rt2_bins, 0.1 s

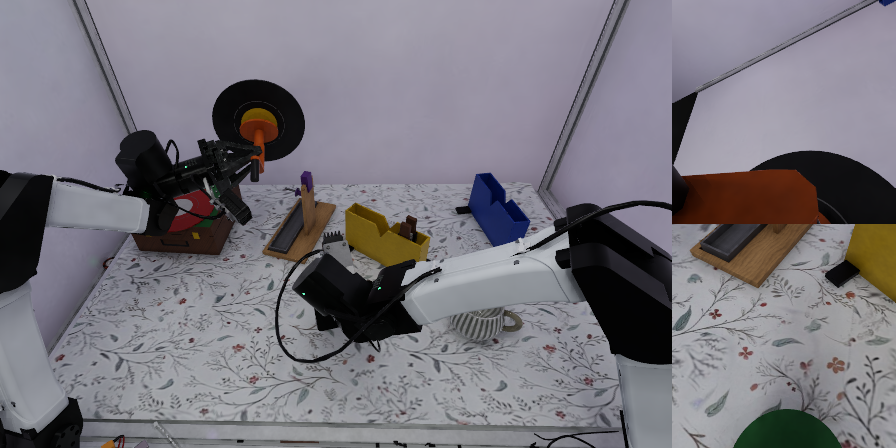R 276 19 98, 74 22 -64, 27 -96 -1, 20. L 444 166 298, 37 -92 13, 46 6 -88, 20. Camera -166 -6 654, 76 3 -65, 3 -100 -2

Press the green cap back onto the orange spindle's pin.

0 127 123 135 132 135 133 255 128 128 128 128 128 128 255
